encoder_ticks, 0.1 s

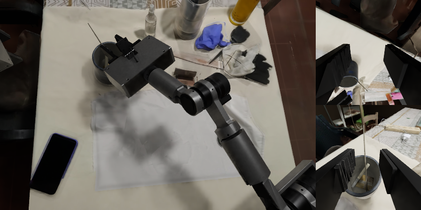R joints 155 -112 -75 -45 3 40 -13, 613 102 157, 70 54 -48, 61 -79 1, 37. L joints 18 86 -91 -65 -16 118 -142, 584 338 208, 24 -3 -97, 88 43 21, 51. Camera 265 49 770, 28 -8 -96, -7 -100 6
3811,777,1190,1535,2087,2501,1897,37,2248,3022,1013,1309,1871,3387,432,51

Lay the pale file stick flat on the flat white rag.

3784,763,1219,1425,2063,2610,1881,35,2248,3022,1013,1309,1871,3387,432,50
